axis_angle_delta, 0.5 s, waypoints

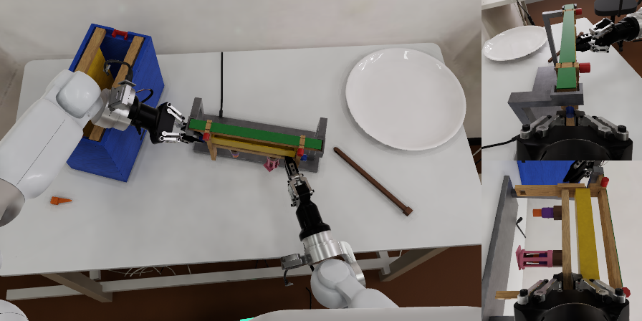R 535 -86 137, 96 28 7, -8 2 100, 14. L 579 108 143, -5 -76 -64, -98 17 -13, 14. Camera 108 26 1081, 40 -1 -91, -2 -100 0

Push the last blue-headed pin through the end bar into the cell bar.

right position: 0.0 0.1 0.0; rotation: 0.51 0.30 0.80 0.1; gripper: 0.0
left position: -0.4 -0.6 -0.1; rotation: 0.14 0.99 -0.02 8.4; gripper: 0.0
